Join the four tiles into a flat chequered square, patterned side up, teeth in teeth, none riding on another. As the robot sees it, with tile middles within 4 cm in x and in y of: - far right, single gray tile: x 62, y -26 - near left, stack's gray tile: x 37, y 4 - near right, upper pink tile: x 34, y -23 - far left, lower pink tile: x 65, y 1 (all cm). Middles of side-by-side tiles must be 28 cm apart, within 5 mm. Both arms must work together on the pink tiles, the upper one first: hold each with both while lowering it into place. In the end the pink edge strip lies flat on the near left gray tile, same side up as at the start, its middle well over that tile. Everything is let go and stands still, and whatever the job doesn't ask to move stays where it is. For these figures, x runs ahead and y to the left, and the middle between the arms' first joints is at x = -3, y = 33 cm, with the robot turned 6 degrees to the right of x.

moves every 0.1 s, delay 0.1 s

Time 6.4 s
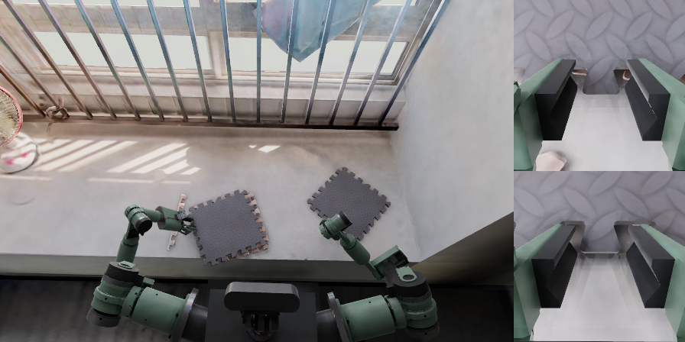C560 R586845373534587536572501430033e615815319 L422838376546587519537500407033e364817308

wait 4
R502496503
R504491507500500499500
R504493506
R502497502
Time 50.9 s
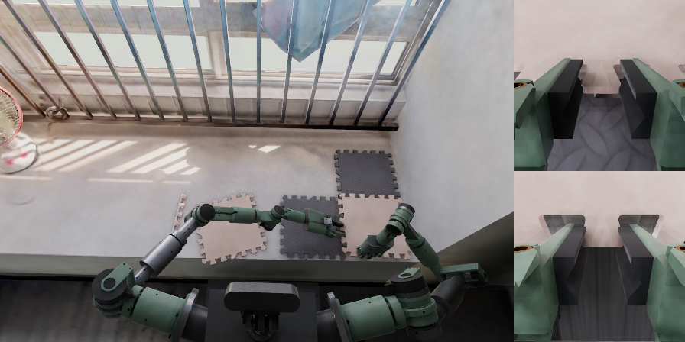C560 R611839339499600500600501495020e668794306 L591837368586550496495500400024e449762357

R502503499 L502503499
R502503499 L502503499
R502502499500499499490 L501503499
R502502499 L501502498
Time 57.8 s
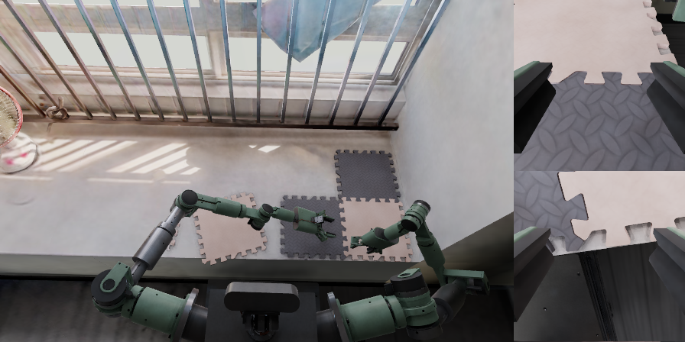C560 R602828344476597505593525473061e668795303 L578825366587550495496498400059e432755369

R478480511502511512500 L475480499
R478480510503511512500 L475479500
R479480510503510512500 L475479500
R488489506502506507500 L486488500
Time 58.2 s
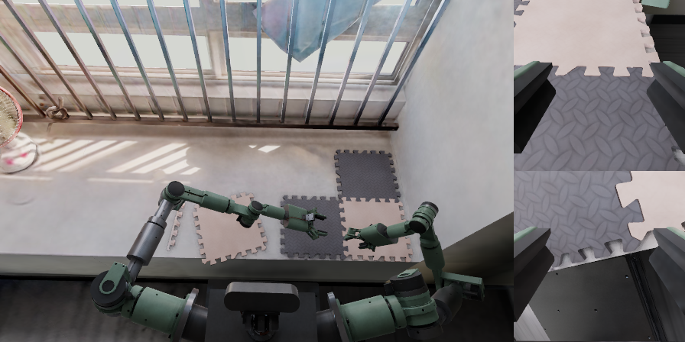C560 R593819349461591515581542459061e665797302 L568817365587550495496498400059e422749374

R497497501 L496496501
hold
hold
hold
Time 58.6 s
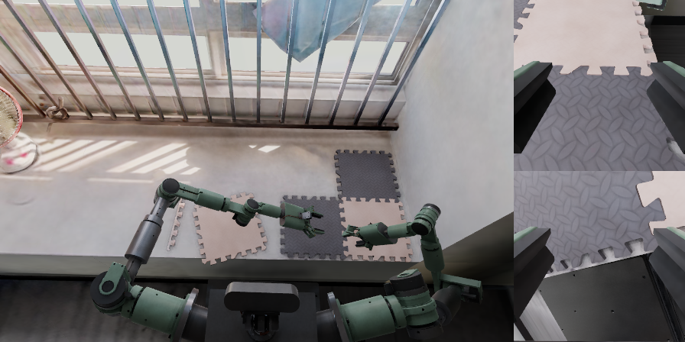C560 R591817350457589517578546458061e664799301 L565814366587549496496498400059e418748375

L499500500499500500500e499501500
L496500498498500498500e493507500
L491499496495499496500e484516499
L485499496495499495500e475523498
L479499496493498494500e467530495
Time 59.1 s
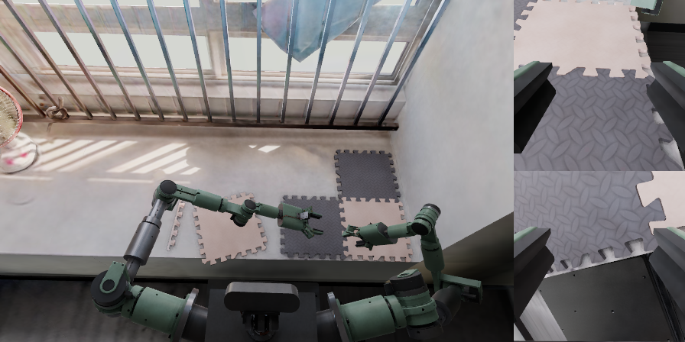C560 R591817350457589517578546457061e664799301 L563814365589546494497494400059e413752375

L473498497492497492500e459536491
L466499499492496492500e452540486
L459500501493496492500e446541480
L451501503492494491500e440541473
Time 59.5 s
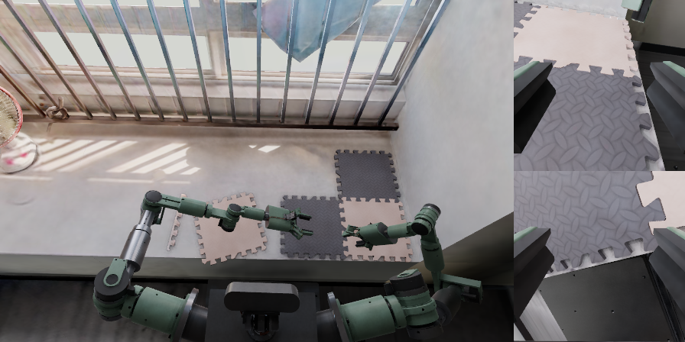C560 R591817350457589517578546457061e664799301 L551812364593535493499484401059e395767370

L443504506492492492500e435541464
L436508506495492494500e433535458
L430510505496491496500e432530450
L424515502497491498500e431524443
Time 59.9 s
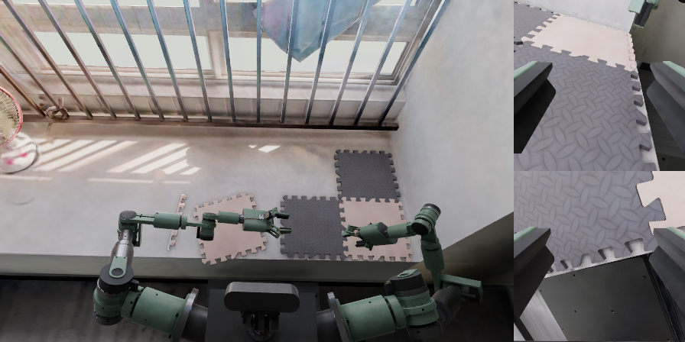C560 R591817350457589517578546457061e664799301 L527813367597525501507477403059e368782356

L421518498497491500500e432515438
L419520494498491502500e435505436
L419522489501492506500e439495435
L420523484502493508500e444486437
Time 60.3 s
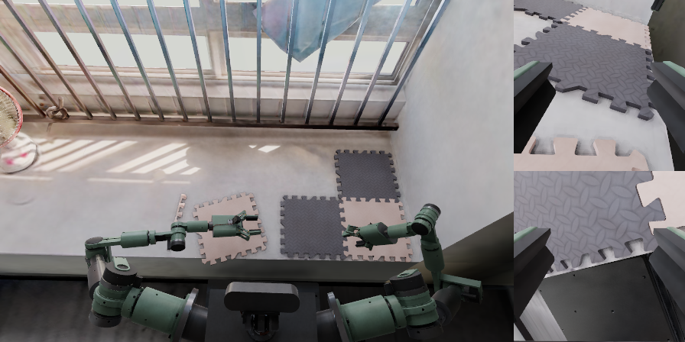C560 R591817350457589517578546457061e664799301 L494819367596526513519478404059e340787333

L424523480503495510500e450477440
L428522477503496512500e456471445
L433520475503498513500e462467452
L439518474503500513500e468464459
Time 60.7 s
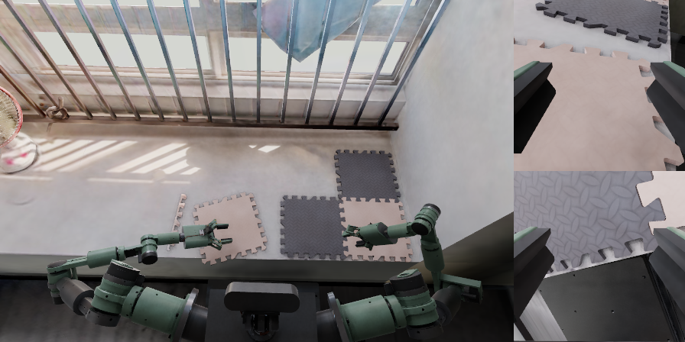C560 R591817350457589517578546457061e664799301 L463828361590539521528487405059e319778310

L447515475502500513500e475464466
L454512477502501512500e480466473
L461510480503502511500e485470479
L469508483501502509500e489475485
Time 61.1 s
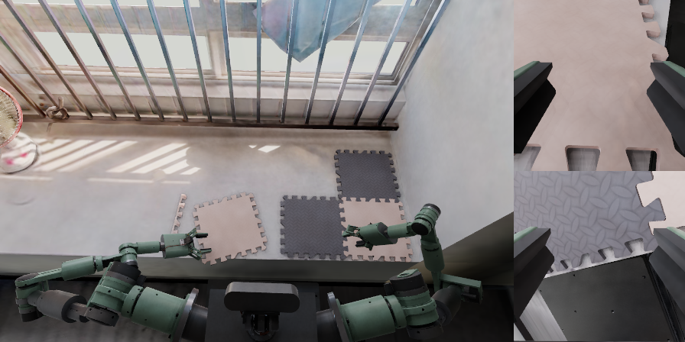C560 R591817350457589517578546457061e664799301 L442833352581553523529497404059e309764297

L478505487501502507500e493482490
L488503492501501504500e496490495
L496501496e499497499
hold
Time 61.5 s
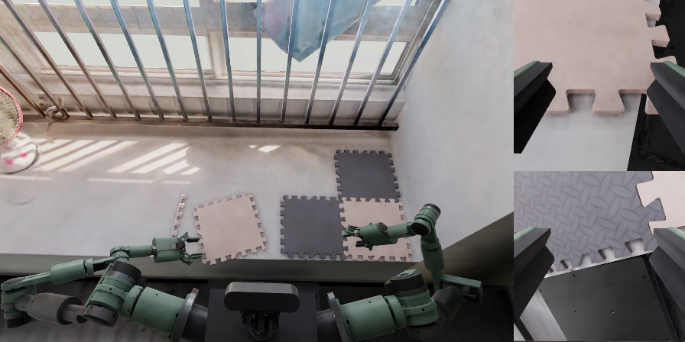C560 R591817350457589517578546457061e664799301 L434835349577559523527501404059e305757293

hold
hold
hold
L501502499500500500474
L501504498500500500474
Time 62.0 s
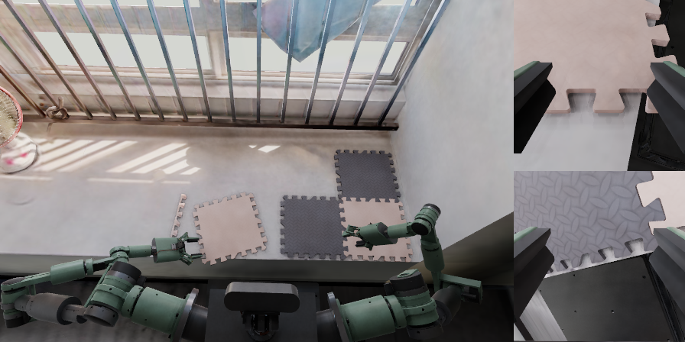C560 R591817350457589517578546457061e664799301 L434836348577559523527502404056e305757293

L501505498500500499482
L501505499
L501504499499500500505
L501503499
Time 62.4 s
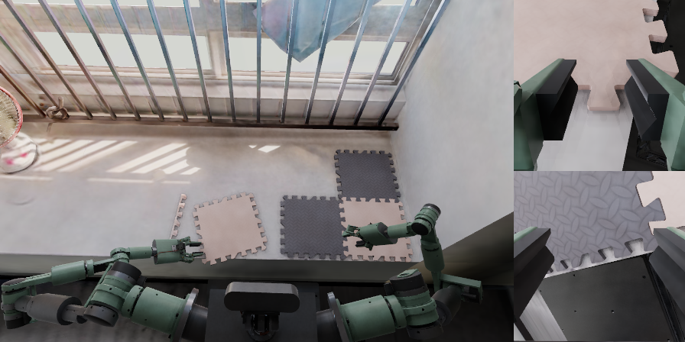C560 R591817350457589517578546457061e664799301 L434837347578559522527501404032e306758292

L501503499
L501503499
L501503499
L500503499e500498505
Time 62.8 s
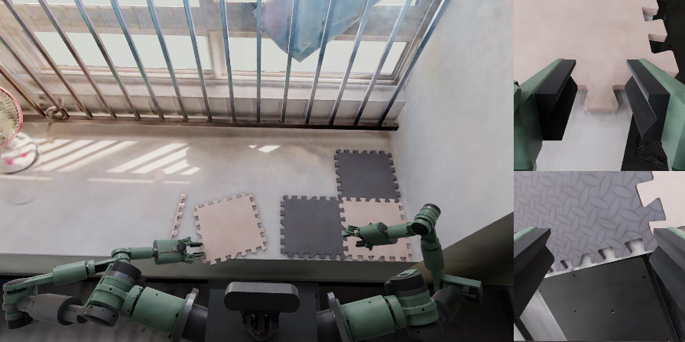C560 R591817350457589517578546457061e664799301 L434838347578559522527500404033e306759292

L500502499e499497505
L500502500
L500502500
L500502500
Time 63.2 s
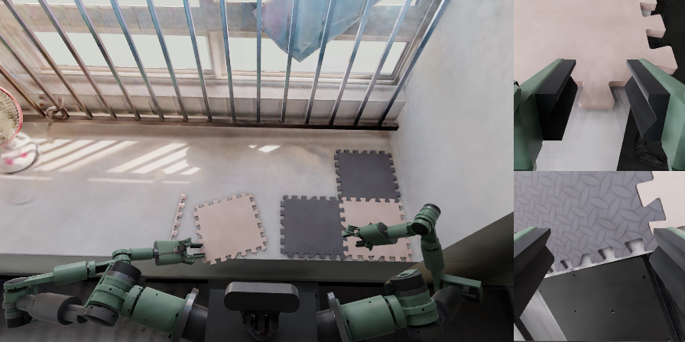C560 R591817350457589517578546457061e664799301 L435839346578559522527500404033e306758293

L500503500
L500503500
L500502500
L501502500
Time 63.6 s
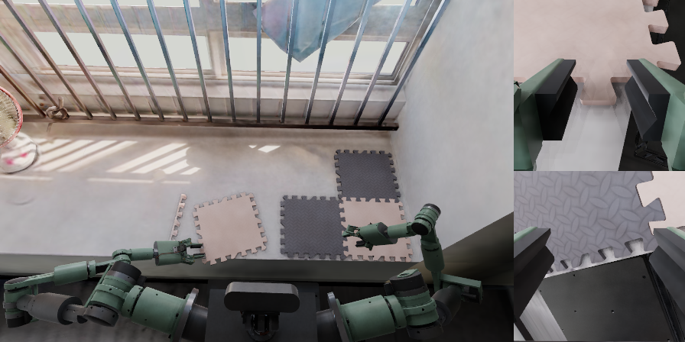C560 R591817350457589517578546457061e664799301 L434841347578559522527500404033e306759293

L500502500
hold
hold
hold
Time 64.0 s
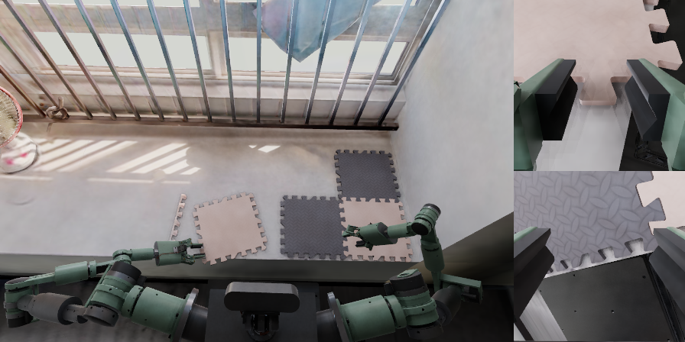C560 R591817350457589517578546457061e664799301 L434841347578559522527500404033e306759294

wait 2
L499501500e499496505
L498502501e499495506
L497502502
L497501501
L497502500
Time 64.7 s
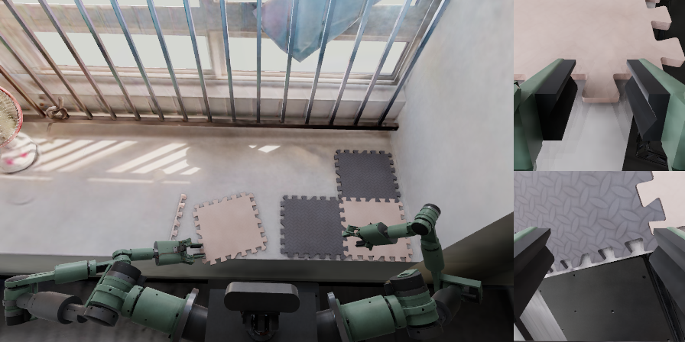C560 R591817350457589517578546457061e664799301 L434842347578559522527501404033e306758295

hold
hold
hold
L500501500
L501502500
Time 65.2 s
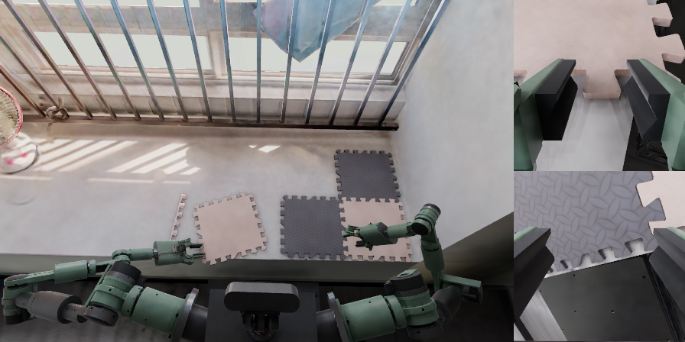C560 R591817350457589517578546457061e664799301 L433842347578559522527501404033e306757295

L502502500
L502502500
L501502500
hold
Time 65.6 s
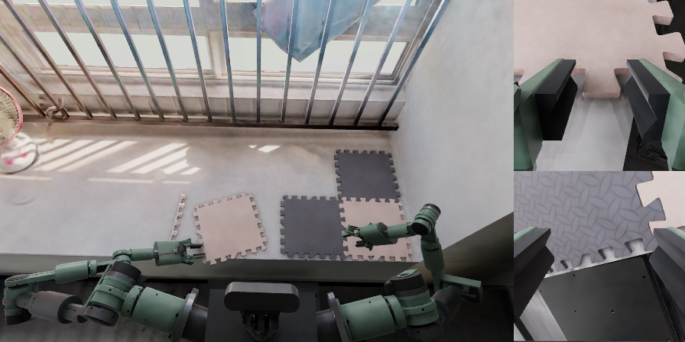C560 R591817350457589517578546457061e664799301 L434843347578559522527501404033e306758295

L500501499
L500502499
L500503500
L500502500
L500502500
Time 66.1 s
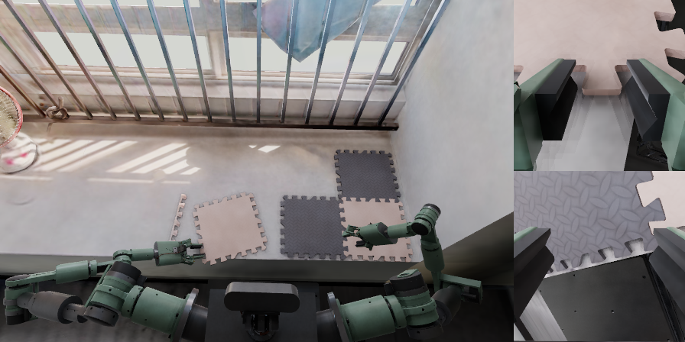C560 R591817350457589517578546457061e664799301 L433844347578559522527501404033e306758295

L501501500500500500467
L501501500500500500467
L500500500500500500476
L500500500500500500476
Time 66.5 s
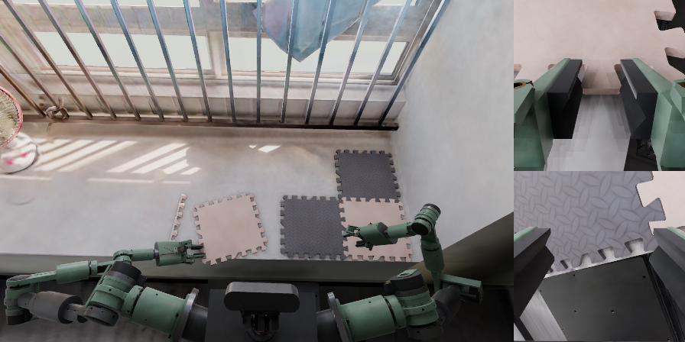C560 R591817350457589517578546457061e664799301 L434844347578559522527500404025e306759295

L500500500500500500476
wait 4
L500498500
L500496500
L500493500
L500490500
L500486500e497488503
L500483500e496486504
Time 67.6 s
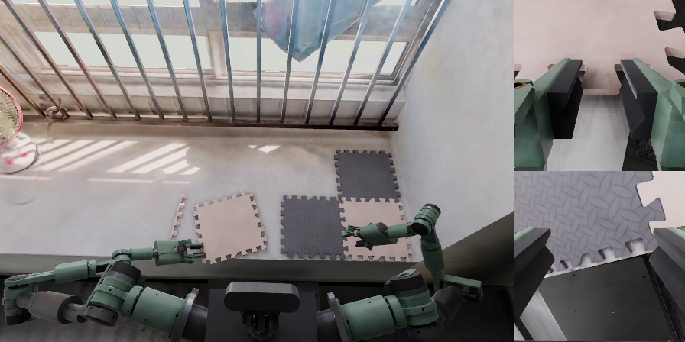C560 R591817350457589517578546457061e664799301 L434841347578559522527500404025e306757296

L500481500
L500480499
L499481500
L500481499503503501490e497471517
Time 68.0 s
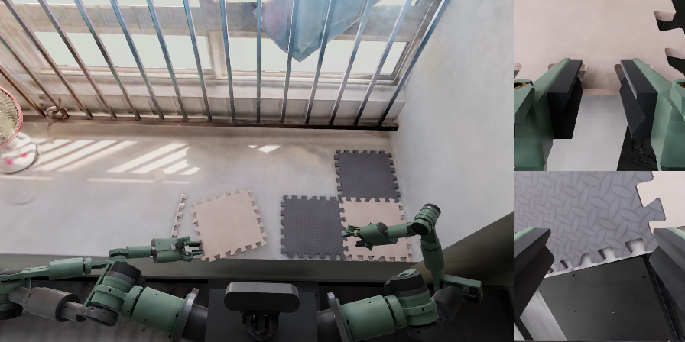C560 R591817350457589517578546457061e664799301 L434833347578559522529498404025e304749299

L500489500503503501490
L500497500502502501490
hold
hold
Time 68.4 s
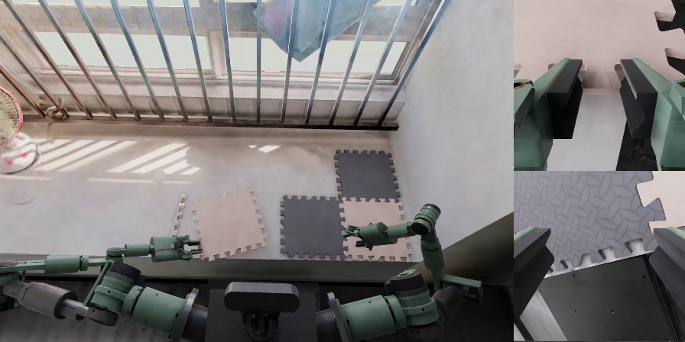C560 R591817350457589517578546457061e664799301 L434829347578559522527500404025e304743303

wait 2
L501500501e500501501
L504500504500500499490e501505503
L509500507500500497490e503510506
L515500511499500496490e505515511
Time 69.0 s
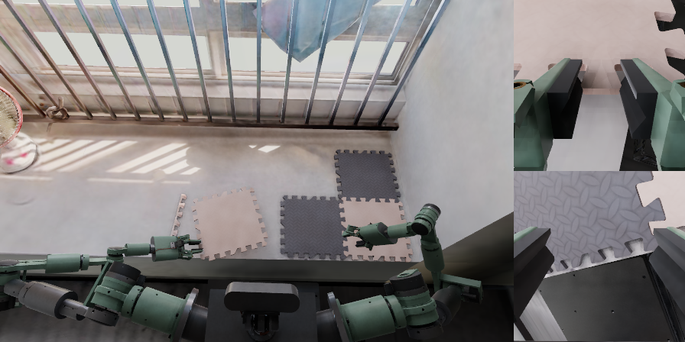C560 R591817350457589517578546457061e664799301 L435829348578558522527500404025e304744304

L520499515499500495490e507519517
L526497519499500494490e510522521
L531497520499501493490e513523526
L536494523499502493490e516523532
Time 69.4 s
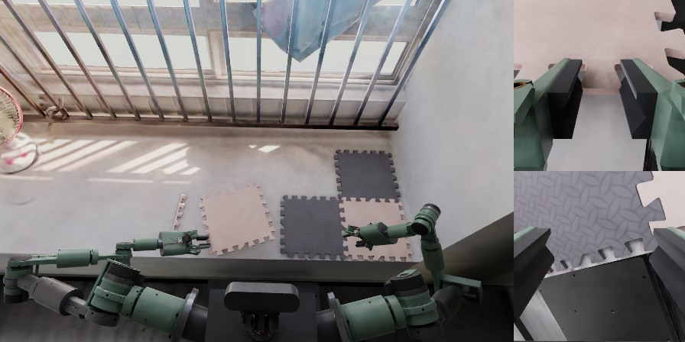C560 R591817350457589517578546457061e664799301 L444829354583553520526496404025e308752311

L540492524499503493490e520521538
L544489526499504493490e524518543
L547486527500504493490e528514547
L550483527501505494490e532509550
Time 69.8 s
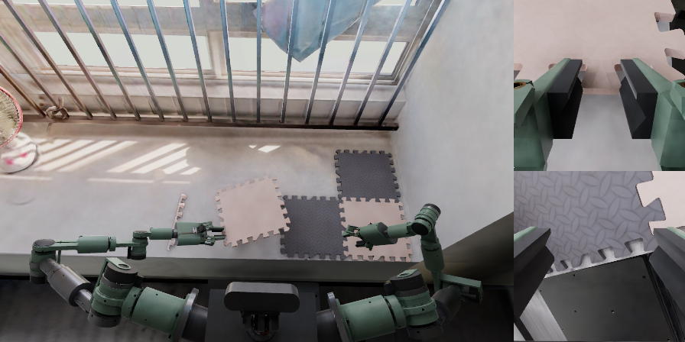C560 R591817350457589517578546457061e664799301 L461827363588545515522490403025e318759327

L552482526500506495490e537500555
L552479527501507497490e540491557
L551477527502506498490e543484555
L550475528503506499490e545478551
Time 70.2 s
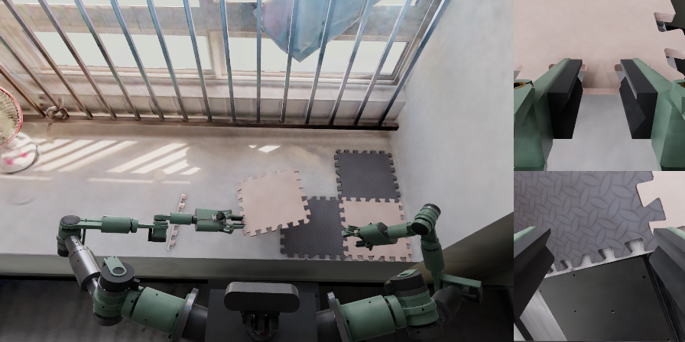C560 R591817350457589517578546457061e664799301 L482820373592540508513490401025e334759348

L548474527502506501490e546469549
L545472527506506502490e546462543
L541470527508506503490e545458537
L537470527505504503490e543454530
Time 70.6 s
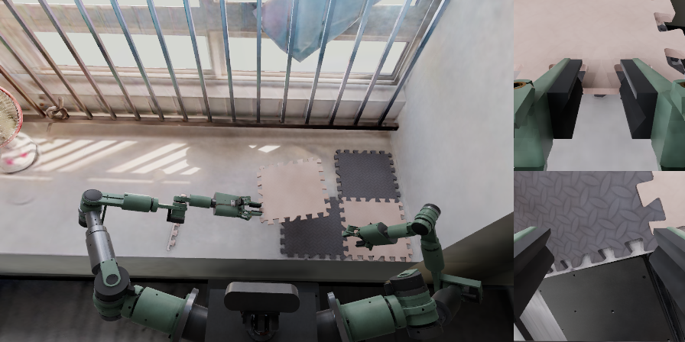C560 R591817350457589517578546457061e664799301 L501810383591541503505494400025e353746366

L532469528509504503490e541453524
L528469527508502503490e538453518
L525471525507501504490e534455512
L521471524507500504490e530459508
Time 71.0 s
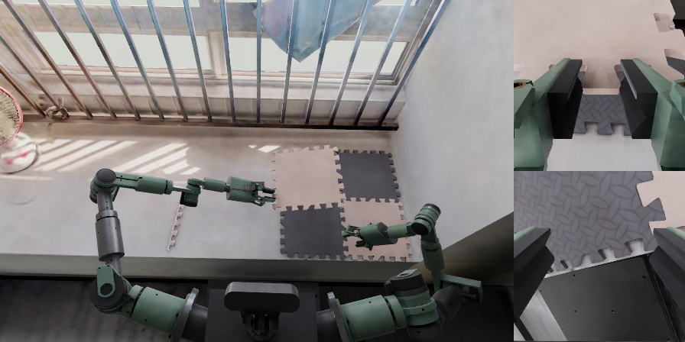C560 R591817350457589517578546457061e664799301 L515798394590544503501504400025e369728375

L517474520507501503490e525464504
L513478516505500502490e520471502
L509484512505500501490e514479500
L505490507e508487500
